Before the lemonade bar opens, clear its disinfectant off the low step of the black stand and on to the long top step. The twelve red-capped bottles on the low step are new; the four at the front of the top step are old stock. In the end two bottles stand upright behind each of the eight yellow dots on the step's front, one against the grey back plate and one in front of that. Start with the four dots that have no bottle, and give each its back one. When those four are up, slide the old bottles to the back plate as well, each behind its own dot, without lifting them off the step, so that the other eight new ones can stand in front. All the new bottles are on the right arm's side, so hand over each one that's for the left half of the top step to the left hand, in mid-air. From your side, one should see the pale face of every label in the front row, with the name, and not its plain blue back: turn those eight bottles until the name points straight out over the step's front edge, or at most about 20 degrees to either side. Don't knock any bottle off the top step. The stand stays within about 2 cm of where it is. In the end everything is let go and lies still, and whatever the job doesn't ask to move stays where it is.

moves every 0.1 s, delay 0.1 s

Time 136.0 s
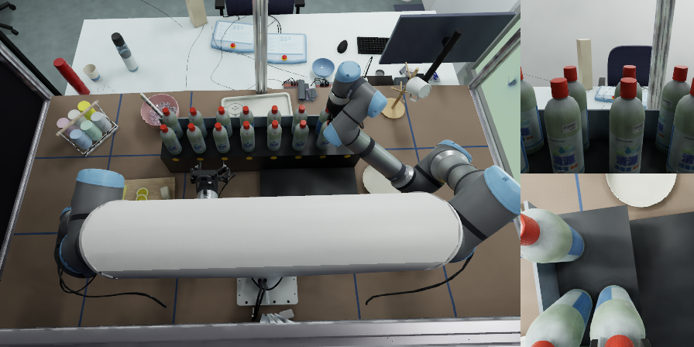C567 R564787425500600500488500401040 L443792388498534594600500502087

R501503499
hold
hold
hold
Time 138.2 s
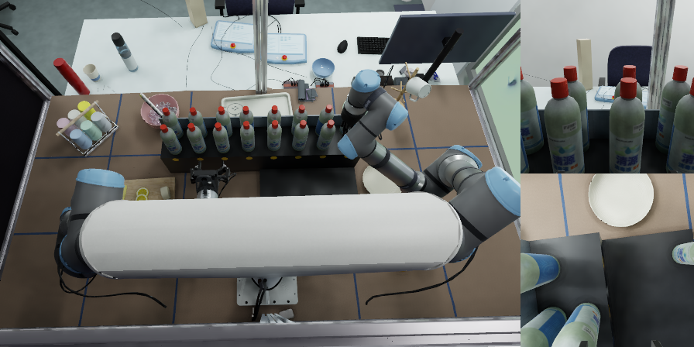C567 R575778406500600500490500401057 L443792388498534594600500502087

R534545409500494500500
R527555411500494500500
R521562413500494500500
R516565417500494501500
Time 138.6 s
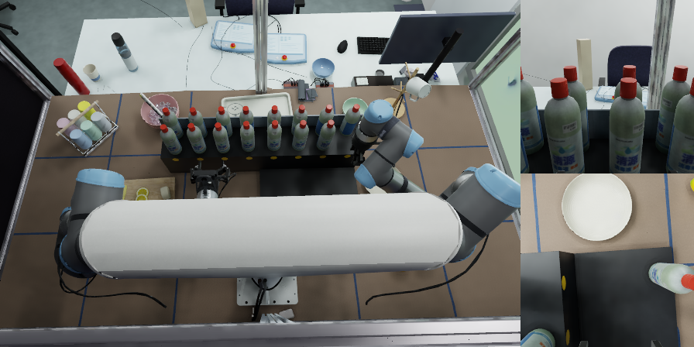C567 R584789385500600500495500400057 L443792388498534594600500502087

R512567420500494501500
R510562428500495501500
R508557435500496501500
R507546447500497500500
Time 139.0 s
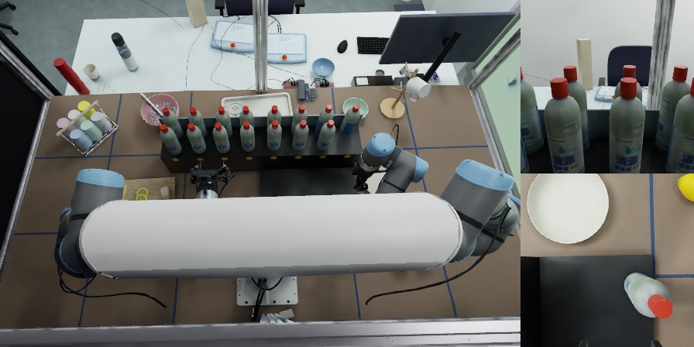C567 R588805366500600500500500400057 L443792388498534594600500502087

R505538456
R504525470
R502516481
R501508490
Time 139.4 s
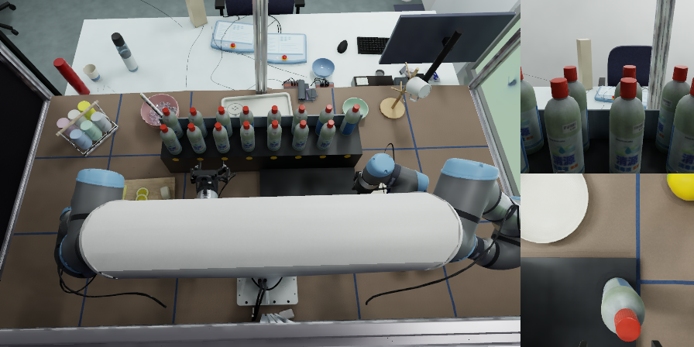C567 R590815355500600500502500400057 L443792388498534594600500502087

R501504495
R501502497
R501501499
hold
